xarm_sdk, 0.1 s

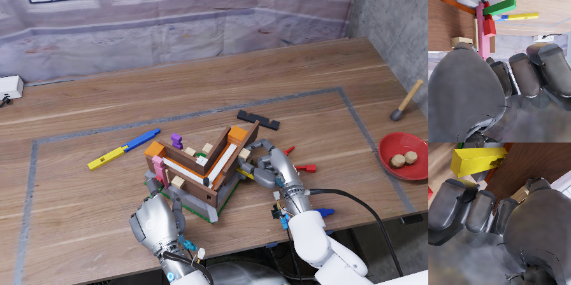R 488 -90 138, 64 67 -38, -71 70 4, 24, tips -31 -141 247, -30 -175 249, -8 -135 151, 11 -139 143, 32 -146 135. L 421 120 158, 77 -18 -61, 54 70 47, 26, tips -21 150 239, -20 183 240, 0 141 147, 18 144 139, 35 150 128. Camera 48 86 883, 55 -12 -83, -21 -98 0
right.set_servo_cartesian([488.4, -90.2, 138.1, 174.3, 67.3, -139.8])
right.set_gripper_position(215)
right.move_thumb(-30.5, -140.7, 246.7)
right.move_index(-29.8, -175.5, 249.2)
right.move_middle(-8.2, -134.8, 151.4)
right.move_ring(11.0, -138.5, 142.9)
right.move_little(32.3, -146.0, 135.2)
left.set_servo_cartesian([420.7, 120.3, 158.4, 142.3, 39.6, 116.4])
left.set_gripper_position(229)
left.move_thumb(-21.2, 149.7, 239.4)
left.move_index(-20.4, 182.7, 239.7)
left.move_middle(0.2, 141.2, 146.5)
left.move_ring(17.9, 144.5, 138.6)
left.move_little(35.4, 150.0, 128.3)

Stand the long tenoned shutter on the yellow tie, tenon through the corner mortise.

right.set_servo_cartesian([488.6, -88.2, 134.1, 174.2, 67.4, -139.9])
right.set_gripper_position(0)
right.move_thumb(-30.6, -140.6, 246.7)
right.move_index(-29.9, -175.5, 249.2)
right.move_middle(-8.3, -134.9, 151.3)
left.set_servo_cartesian([420.7, 120.3, 158.4, 142.2, 39.6, 116.3])
left.set_gripper_position(220)
left.move_index(-20.5, 182.8, 239.8)
left.move_ring(17.9, 144.5, 138.5)
